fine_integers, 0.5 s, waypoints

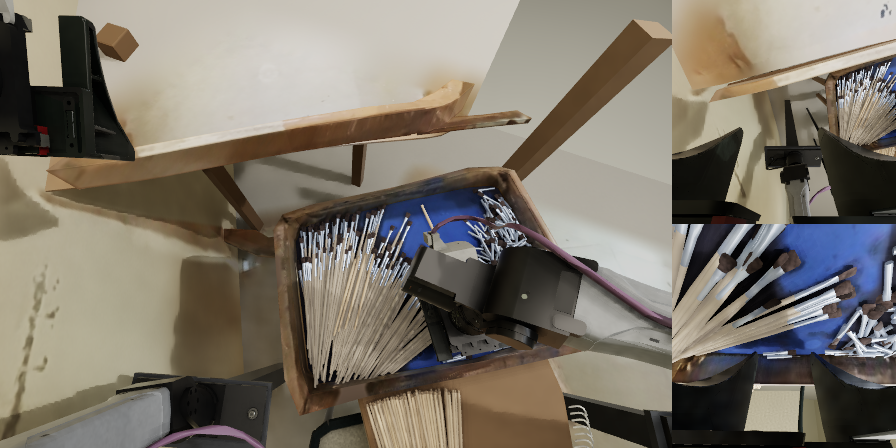R 118 0 34, -6 -2 -100, 25 -97 1, 60. L 274 444 319, 48 -1 -88, -1 -100 0, 87. Camera 111 176 577, 34 5 -94, 6 -100 -3
11753,49,3404,31007,4000,-904,6046,27442,44365,31944,30382,-184,7709,8700

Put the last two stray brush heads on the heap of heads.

10955,44,2410,30901,3867,-1066,6050,27445,44363,31966,30379,-201,7726,8700
